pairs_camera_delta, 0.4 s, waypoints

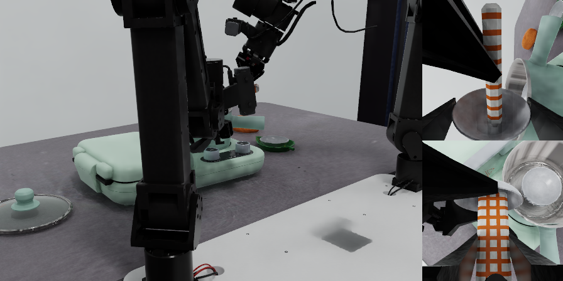R 53 -106 954, -47 83 28, 11 -26 96, 33. L 6 -94 953, 10 -25 96, 17 96 23, 78. Camera 361, 0 -96 -27

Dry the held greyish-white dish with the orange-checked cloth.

R: position x=-2 y=+2 z=-8 rotation rx=+0.7 ry=+0.0 rz=+0.3 grip=-13 | L: position x=+1 y=+0 z=+0 rotation rx=+0.0 ry=+0.3 rz=+0.1 grip=-12
